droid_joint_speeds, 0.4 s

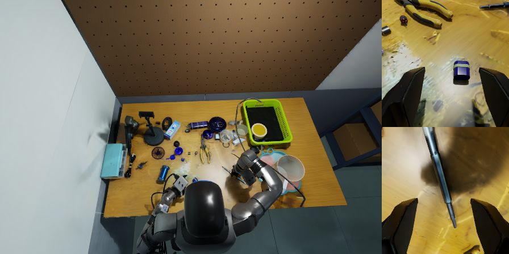R joints -64 -64 51 2 -88 -90 11, 230 -208 59, -4 -2 -100, -55 83 0, 52. L joints 12 33 -16 -39 -11 30 -18, 204 42 48, 60 -66 -45, -74 -67 0, 54. Camera -10 50 1037, 47 -2 -88, -4 -100 1

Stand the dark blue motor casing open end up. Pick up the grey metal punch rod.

[-0.19, -0.08, 0.41, -0.10, -0.15, 0.25, -0.29, 0.37, -0.04, -0.02, -0.07, 0.04, 0.03, -0.01, 0.02, 0.35]
